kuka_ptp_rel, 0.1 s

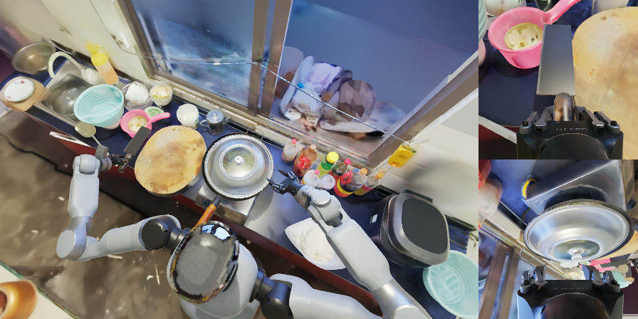R joints -102 -30 77 128 -75 28 10, 407 -33 393, 35 70 -62, -90 44 -1, 61. L joints 133 -41 -99 -86 -33 40 48, 242 743 121, 55 9 -83, 8 -100 -5, 34. Camera 4 -78 1365, 37 19 -91, 46 -89 0

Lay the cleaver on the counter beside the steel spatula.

R: GRIP(60.6)
L: PTP_REL {A1 7.58, A2 -0.22, A3 -1.11, A4 -3.05, A5 -13.05, A6 -0.43, A7 -12.67}
L: GRIP(0.0)
